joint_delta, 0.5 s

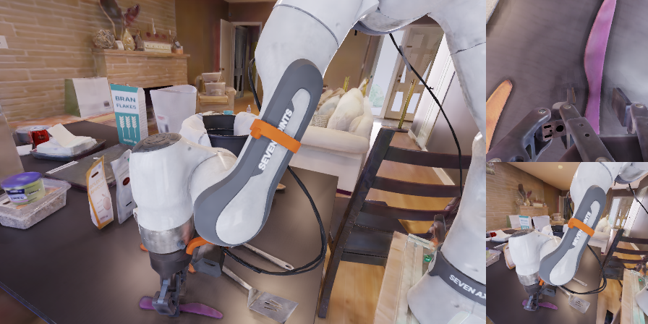R joints 9 31 25 -125 -28 150 22, 442 317 20, -2 -2 -100, -56 83 -1, 42. Camera 159 507 480, 54 -74 -41, -79 -60 5

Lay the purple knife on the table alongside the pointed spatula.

R507509491502493524505499
